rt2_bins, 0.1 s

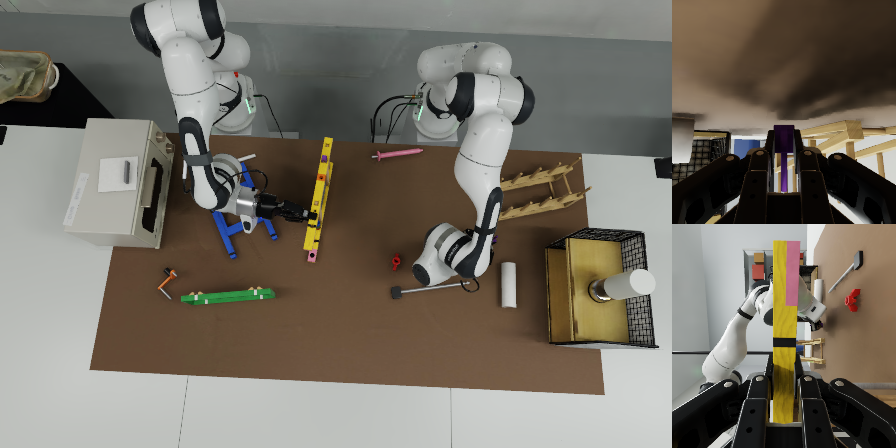R 504 -42 190, 20 98 0, 0 0 -100, 19. L 516 525 27, -43 74 -51, -86 -50 0, 20. Camera 875 42 1449, -27 -1 -96, -4 100 0

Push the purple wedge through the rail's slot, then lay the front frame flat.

0 128 128 128 128 128 128 254 131 120 143 124 123 132 255
